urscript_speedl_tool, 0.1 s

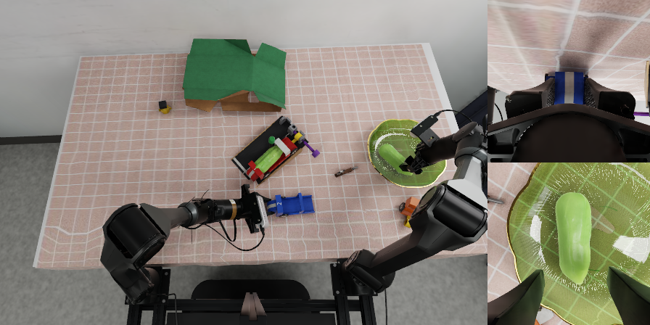R 495 834 336, -11 98 14, 79 0 62, 64. L 58 884 204, 80 58 16, -19 0 98, 33. Camera 915, -2 93 37, 100 2 0

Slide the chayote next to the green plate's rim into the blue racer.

speedl(in_tool([0.026, 0.010, 0.143, 0.02, 0.00, -0.07]), a=5) # right
rq_move(91) # right
speedl(in_tool([0.000, 0.000, 0.000, 0.00, 0.00, 0.00]), a=5) # left
rq_move(255) # left
